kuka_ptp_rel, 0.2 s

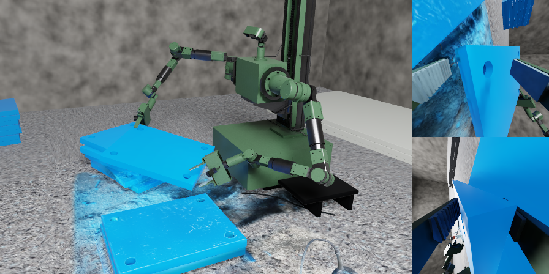R joints 5 51 -46 -76 41 -20 132, 632 -325 266, 55 67 -50, -15 -51 -85, 57. L joints 77 51 -29 -115 20 41 -141, 442 237 181, 78 -41 -47, 35 -34 87, 86. Camera 938 1742 965, -32 -88 -34, -94 34 0

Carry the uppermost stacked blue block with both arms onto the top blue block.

R: PTP_REL {A1 -0.07, A2 0.07, A3 -0.06, A4 0.24, A5 -0.05, A6 -0.18, A7 0.09}
R: GRIP(17.9)
L: PTP_REL {A1 -0.17, A2 0.38, A3 -0.24, A4 0.29, A5 -0.86, A6 0.33, A7 -0.53}
